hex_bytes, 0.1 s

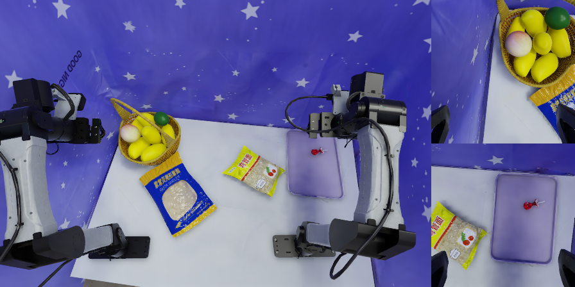R 315 606 393, -2 90 43, 100 4 -2, 98. L -390 585 378, -2 87 48, 100 3 0, 98. Camera 900, -2 87 50, 100 2 0

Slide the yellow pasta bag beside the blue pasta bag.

7E97B488F7FB7B2855000800800800800800800000
